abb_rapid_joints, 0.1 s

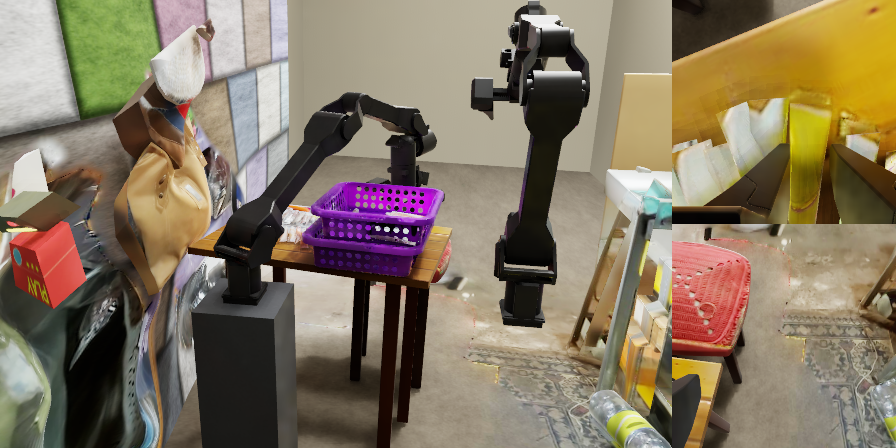R joints -1 71 73 -45 -1 -1, 353 -234 269, 74 0 -67, 0 -100 0, 86. L joints -29 146 129 -69 0 0, 445 -12 2, 6 -3 -100, -48 -88 0, 16. Camera -917 -84 456, 93 16 -32, 17 -99 0
T_ROB_R: MoveAbsJ [-1.1,70.9,73.4,-44.8,-0.9,-0.6], vmax, fine, tool0;
T_ROB_R: g_MoveTo 86.0;
T_ROB_L: MoveAbsJ [-28.7,146.4,128.8,-68.7,0.1,-0.1], vmax, fine, tool0;
T_ROB_L: g_MoveTo 15.7;

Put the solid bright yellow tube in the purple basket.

T_ROB_L: MoveAbsJ [-28.7,147.1,129.4,-69.3,0.1,-0.1], vmax, fine, tool0;
T_ROB_L: g_MoveTo 0.0;
